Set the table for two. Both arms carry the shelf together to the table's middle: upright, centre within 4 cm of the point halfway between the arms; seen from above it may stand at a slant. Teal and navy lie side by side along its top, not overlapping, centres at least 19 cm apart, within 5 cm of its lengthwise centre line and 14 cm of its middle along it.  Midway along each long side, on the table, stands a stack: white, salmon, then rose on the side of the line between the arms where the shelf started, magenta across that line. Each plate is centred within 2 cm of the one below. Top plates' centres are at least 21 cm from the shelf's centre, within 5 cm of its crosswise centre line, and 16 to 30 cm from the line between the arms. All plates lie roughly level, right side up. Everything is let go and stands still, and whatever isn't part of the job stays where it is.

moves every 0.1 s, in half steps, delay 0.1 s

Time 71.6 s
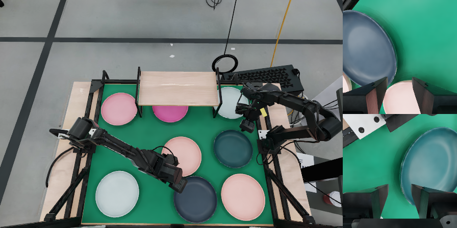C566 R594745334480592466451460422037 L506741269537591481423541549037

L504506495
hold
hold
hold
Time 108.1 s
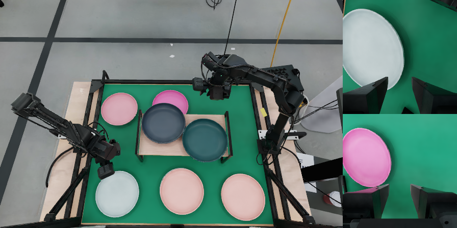C566 R541725372467594495594533506034 L433741284516591463462541583036

R436600512502496510500 L497508497
R454574506503496508500
R470550504500498504500
R485522504
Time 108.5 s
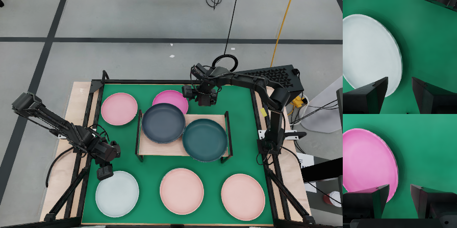C566 R530743373461592495592539509034 L432743283515591462466541585036

R497510501
hold
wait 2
R494512499 L502512494
R487524499 L502528490
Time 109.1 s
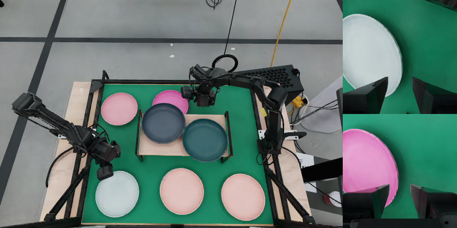C566 R529745374461592495591539509034 L432743283515591462466541585036

R479540498 L505544483
R475550498499500502500 L510552478
R481540498 L507540483
R489524500 L502524490
